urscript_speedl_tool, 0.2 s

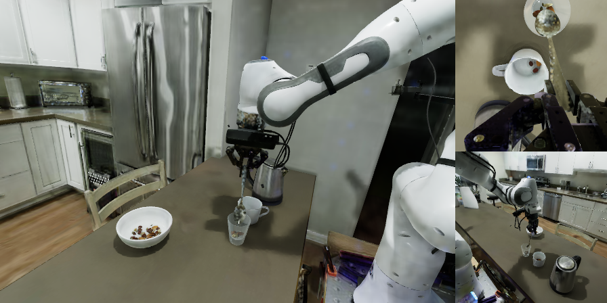R 81 309 660, 0 99 13, -99 -1 12, 19. Camera 530, 3 34 94, 100 -8 0

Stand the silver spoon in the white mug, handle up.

speedl(in_tool([-0.003, 0.002, -0.006, 0.00, 0.00, 0.00]), a=5)
rq_move(255)
